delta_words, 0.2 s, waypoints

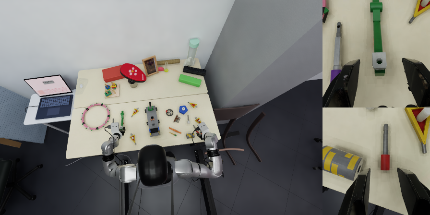R 260 945 184, -22 89 40, 89 2 46, 33. L -312 924 217, -8 72 69, 99 0 11, 51. Camera 994, -2 93 38, 100 2 0

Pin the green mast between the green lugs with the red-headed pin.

R right 5 near 1 cw 1 tipright 1 close 1 L left 1 down 1 near 1 tipaway 0 close 1
